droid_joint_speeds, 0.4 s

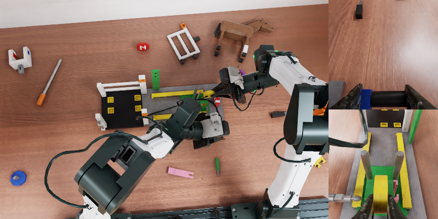R joints -6 125 85 -62 -61 -104, 377 -138 100, -2 87 -49, 100 2 0, 11. L joints -45 114 52 22 37 28, 251 -145 72, 0 -86 -50, -100 0 -1, 37. Camera 49 61 910, 33 -4 -94, -8 -100 1

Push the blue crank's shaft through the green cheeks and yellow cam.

[0.02, -0.03, -0.03, 0.07, -0.03, 0.07, 1.00, 0.00, 0.00, 0.01, -0.01, 0.01, 0.00, 0.75]
